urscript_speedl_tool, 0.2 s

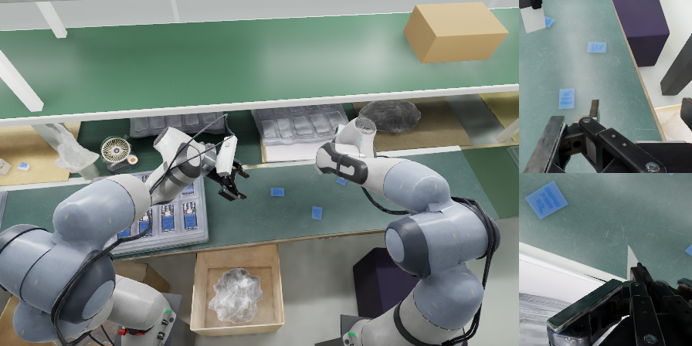R 294 1050 676, -15 97 18, -84 -3 -54, 4. L -21 939 513, 70 71 -8, -11 -1 -99, 82. Camera 1221, 2 85 52, 100 -3 0

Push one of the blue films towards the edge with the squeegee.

speedl(in_tool([0.123, -0.265, 0.108, 0.35, 0.34, -0.73]), a=5) # right
rq_move(255) # right
speedl(in_tool([0.000, 0.000, 0.000, 0.00, -0.01, 0.00]), a=5) # left
rq_move(20) # left
